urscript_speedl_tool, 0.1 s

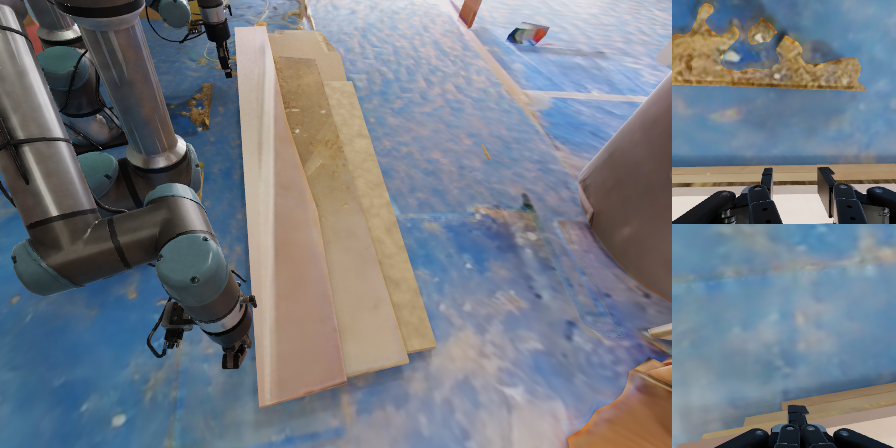R -100 672 228, 11 99 5, -4 -4 100, 0. L -307 657 1173, 12 99 2, -21 0 98, 40. Camera 755, 9 78 62, 99 -11 0

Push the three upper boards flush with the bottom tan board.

speedl(in_tool([-0.027, -0.021, -0.037, -0.03, 0.06, 0.16]), a=5) # right
rq_move(254) # right
speedl(in_tool([-0.003, -0.001, -0.056, 0.00, 0.00, 0.00]), a=5) # left
rq_move(23) # left
